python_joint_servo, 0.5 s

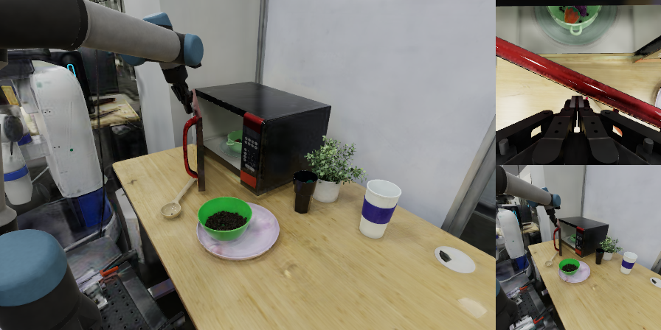R joints -154 -72 86 -117 -98 30, 549 384 280, 26 -2 -97, -8 -100 0, 1. Camera 60 -475 589, 59 65 -49, 74 -67 1
arm.servo_j([-2.684, -1.263, 1.508, -2.044, -1.703, 0.524])
arm.gripper.move(0.001)

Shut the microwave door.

arm.servo_j([-2.797, -1.157, 1.374, -2.024, -1.678, 0.414])
arm.gripper.move(0.000)
